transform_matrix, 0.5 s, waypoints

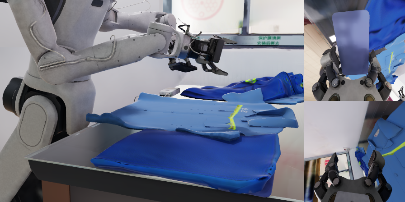R 542 92 223, 88 42 -23, -23 -7 -97, 97. L 211 706 141, 34 16 -93, 90 -32 28, 89. Camera 668 -966 279, -35 92 -18, 94 35 0
right matrix: 0.426 -0.226 0.876 0.542 -0.904 -0.070 0.422 0.092 -0.034 -0.972 -0.234 0.223; gripper: 0.097
left matrix: 0.255 0.904 0.342 0.211 0.933 -0.323 0.159 0.706 0.255 0.278 -0.926 0.141; gripper: 0.089

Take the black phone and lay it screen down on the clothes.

right matrix: 0.402 -0.232 0.886 0.544 -0.915 -0.075 0.396 0.096 -0.025 -0.970 -0.243 0.222; gripper: 0.098
left matrix: 0.221 0.965 0.144 0.177 0.871 -0.262 0.415 0.826 0.438 0.033 -0.898 0.109; gripper: 0.048
